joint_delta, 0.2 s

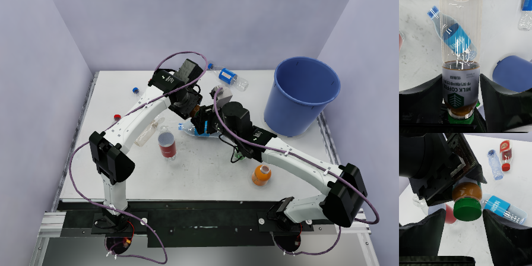R joints 47 78 60 0 8 20, 305 8 252, 74 60 -29, 53 -80 -28, 61. L joints -39 109 118 -73 -14 -85, 355 39 231, 48 -6 -88, 67 -63 40, 52. Camera -174 15 951, 51 0 -86, -1 -100 0

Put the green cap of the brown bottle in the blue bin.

R490498503491490501459 L500500500500500500460
